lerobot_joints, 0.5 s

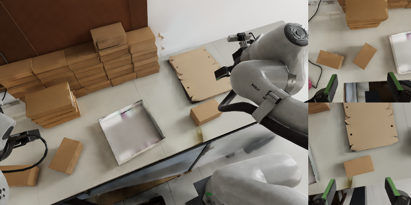R joints -8 -47 -17 -160 -7 134 -7, 366 -424 332, 38 -1 -93, -15 -99 -5, 85. L joints 5 -62 5 -160 2 126 10, 349 331 402, 46 1 -89, -1 -100 -2, 86. Camera 13 35 975, 47 -19 -86, -37 -93 0
{"right_j1.pos": -7.9, "right_j2.pos": -47.3, "right_j3.pos": -17.0, "right_j4.pos": -159.5, "right_j5.pos": -6.6, "right_j6.pos": 134.4, "right_j7.pos": -6.9, "right_grip.pos": 100, "left_j1.pos": 4.5, "left_j2.pos": -62.1, "left_j3.pos": 5.2, "left_j4.pos": -160.3, "left_j5.pos": 2.1, "left_j6.pos": 125.9, "left_j7.pos": 10.0, "left_grip.pos": 100}

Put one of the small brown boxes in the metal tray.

{"right_j1.pos": -9.1, "right_j2.pos": -32.3, "right_j3.pos": -22.5, "right_j4.pos": -153.2, "right_j5.pos": -8.0, "right_j6.pos": 139.0, "right_j7.pos": -9.6, "right_grip.pos": 100, "left_j1.pos": 4.5, "left_j2.pos": -62.1, "left_j3.pos": 5.2, "left_j4.pos": -160.3, "left_j5.pos": 2.1, "left_j6.pos": 125.9, "left_j7.pos": 10.0, "left_grip.pos": 100}
